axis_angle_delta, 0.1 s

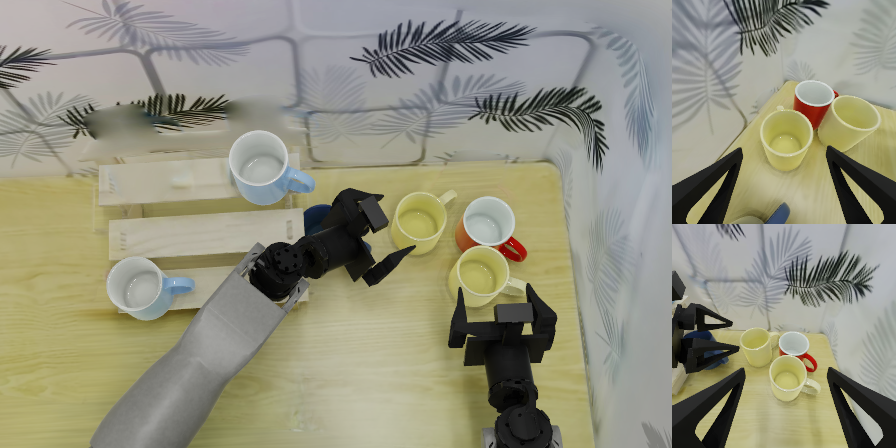R 436 -258 206, 92 -2 -40, -1 -100 3, 89. L 563 -132 127, 39 -81 -44, -90 -44 1, 89. Camera 252 -27 1292, 26 -2 -96, -5 -100 0

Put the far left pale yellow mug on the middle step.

right gripper: 8.9
left position: 0.8 -1.2 0.0; rotation: 0.00 -0.19 -0.98 2.5; gripper: 9.0
